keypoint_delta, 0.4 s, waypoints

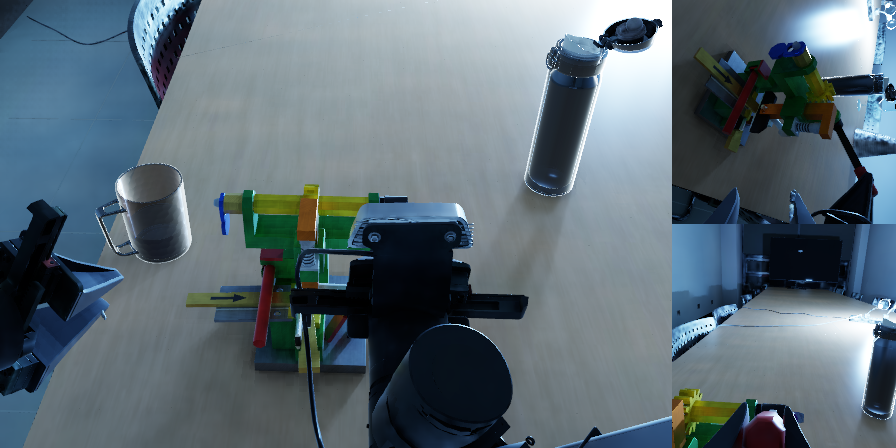R 55 372 427, 3 -17 98, 100 1 -3, 16. L -173 373 354, 45 47 76, 49 -84 23, 25. Camera 600, 0 65 76, 100 0 0

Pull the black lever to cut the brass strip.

R499471508516536504484535504 L500500500498504498502496501
